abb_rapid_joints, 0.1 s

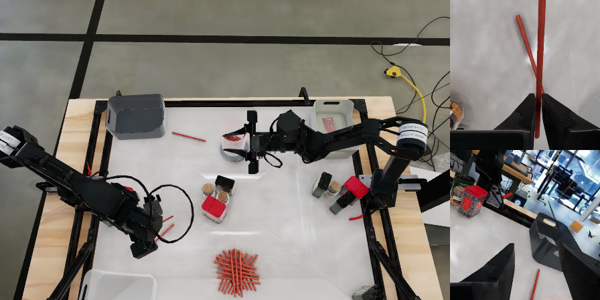R joints -20 101 44 48 -18 -33, 122 11 185, 5 99 -14, 87 3 49, 33. L joints -28 78 51 -56 1 -54, -114 247 102, -7 -12 -99, -89 -44 12, 4. Camera -305 13 1049, 42 0 -91, 0 -100 -1
T_ROB_R: MoveAbsJ [-20.2,100.9,43.5,48.4,-17.5,-32.7], vmax, fine, tool0;
T_ROB_R: g_MoveTo 33.3;
T_ROB_L: MoveAbsJ [-27.6,78.3,51.5,-56.3,0.7,-54.3], vmax, fine, tool0;
T_ROB_L: g_MoveTo 4.1;

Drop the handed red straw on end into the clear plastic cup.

T_ROB_R: MoveAbsJ [-15.5,101.5,43.1,50.4,-12.8,-39.8], vmax, fine, tool0;
T_ROB_R: g_MoveTo 33.8;
T_ROB_L: MoveAbsJ [-23.5,76.7,55.9,-57.9,1.0,-59.0], vmax, fine, tool0;
T_ROB_L: g_MoveTo 0.0;
